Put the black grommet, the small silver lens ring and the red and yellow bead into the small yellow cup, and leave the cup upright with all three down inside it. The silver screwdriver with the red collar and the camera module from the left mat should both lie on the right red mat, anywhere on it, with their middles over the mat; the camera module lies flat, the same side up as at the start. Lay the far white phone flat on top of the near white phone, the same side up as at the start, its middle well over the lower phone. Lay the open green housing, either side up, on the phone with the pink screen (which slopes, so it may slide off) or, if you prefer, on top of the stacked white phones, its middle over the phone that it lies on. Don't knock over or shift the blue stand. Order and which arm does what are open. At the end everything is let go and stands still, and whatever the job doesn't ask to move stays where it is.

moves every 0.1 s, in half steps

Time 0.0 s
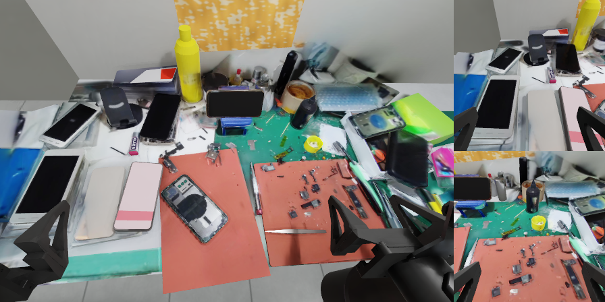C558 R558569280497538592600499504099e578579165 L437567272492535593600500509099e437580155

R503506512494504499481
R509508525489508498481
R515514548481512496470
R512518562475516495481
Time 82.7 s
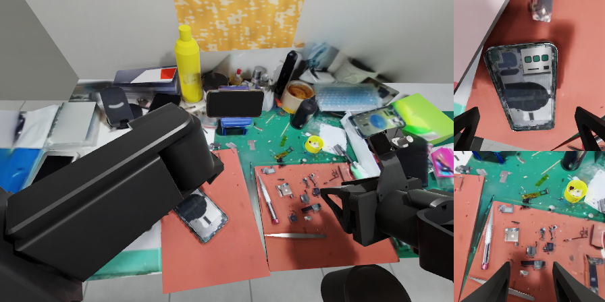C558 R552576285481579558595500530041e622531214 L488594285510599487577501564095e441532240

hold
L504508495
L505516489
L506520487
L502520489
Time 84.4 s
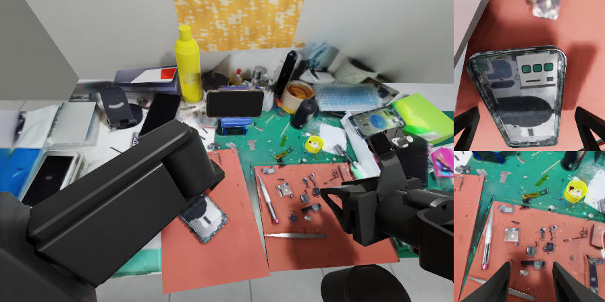C558 R552576285481579558595500530041e622531214 L489601285511598487576500564095e443536239

L497506495
L497506495
L498504497
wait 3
L500500500500500500494
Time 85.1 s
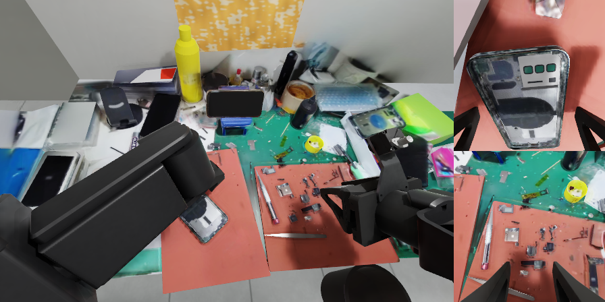C558 R552576285481579558595500530041e622531214 L488601284511599487577500564095e443536238

L500500500500500500494
L500500500500500500488
L500500500500500500488
L500500500500500500488
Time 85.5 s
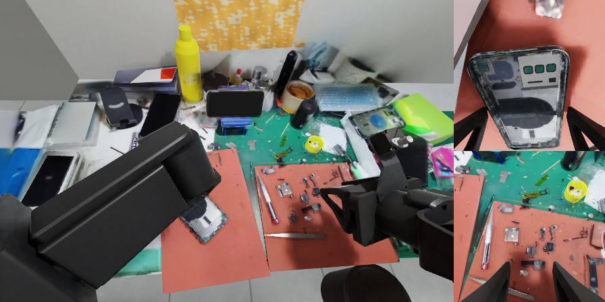C558 R552576285481579558595500530041e622531214 L488601284511599487577500564077e443536238

L500500500500500500488
L500500500500500500488
L500500500500500500488
L500500500500500500494
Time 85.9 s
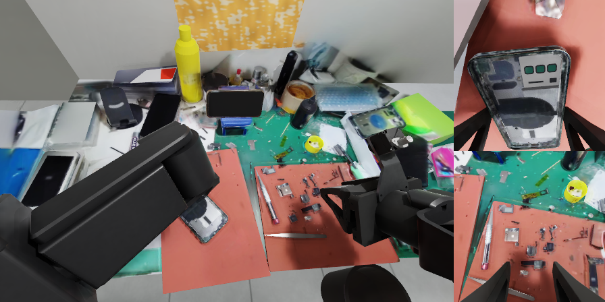C558 R552576285481579558595500530041e622531214 L488601284511599487577500564072e443536238

L500500500500500500494
L504476499500500500494
L509452499500500500504
L507416507
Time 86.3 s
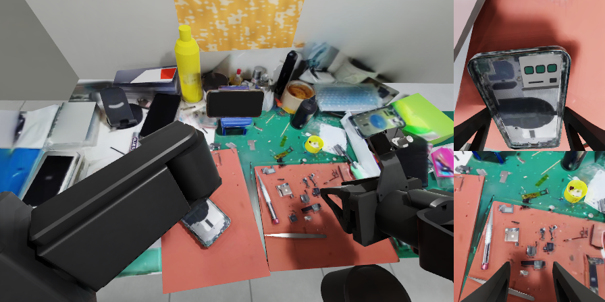C558 R552576285481579558595500530041e622531214 L490598282511598484576502566072e442534239

L498384518507504500500
L459408525508512502500
L433450518507520503500
L421478507502520503500
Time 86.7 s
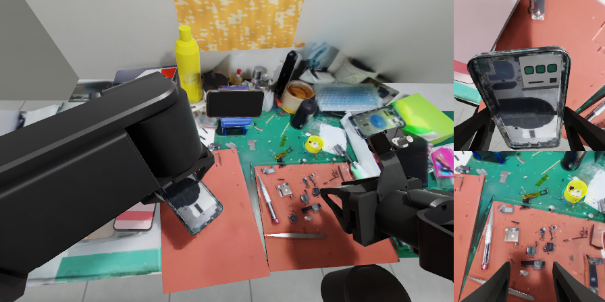C558 R552576285481579558595500530041e622531214 L483583286510599486581500558072e434523243

L418490506501518502500
L426486511503520501500e436448497
L421486511501520502500e438442498
L436484519507512507500
